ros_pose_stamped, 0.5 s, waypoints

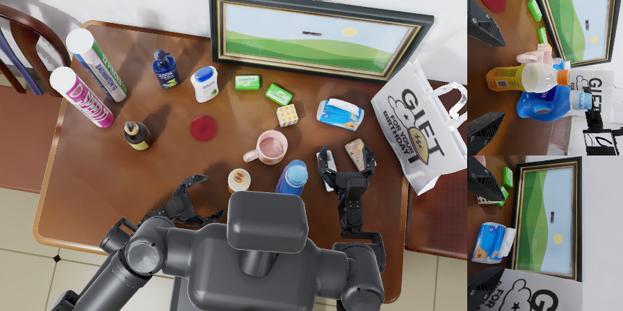R 376 -221 217, 96 15 -24, 15 -99 0, 108. L 185 118 109, 55 -76 -35, -81 -59 0, 108. Camera 23 42 1534, 19 4 -98, 16 -99 -1
right_pose: {position: {x: 0.3757, y: -0.2208, z: 0.2169}, orientation: {x: -0.786, y: -0.061, z: -0.614, w: 0.047}}
right_gripper: {position: 0.1080}
left_pose: {position: {x: 0.1850, y: 0.1178, z: 0.1089}, orientation: {x: 0.731, y: -0.374, z: 0.508, w: 0.259}}
left_gripper: {position: 0.1080}

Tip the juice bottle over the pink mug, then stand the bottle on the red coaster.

left_pose: {position: {x: 0.1986, y: 0.0955, z: 0.0906}, orientation: {x: 0.731, y: -0.375, z: 0.508, w: 0.260}}
